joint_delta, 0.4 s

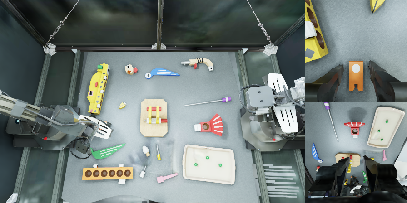R joints -1 -37 18 0 92 -2, -5 -262 316, 1 29 -96, -100 -4 -2, 24. L joints -13 -10 62 26 37 79, 19 256 14, 24 -11 -96, -41 -91 0, 40. Camera -146 29 828, 32 1 -95, 1 -100 0

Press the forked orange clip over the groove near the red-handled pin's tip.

R500500500500500500501 L501501500500500500460
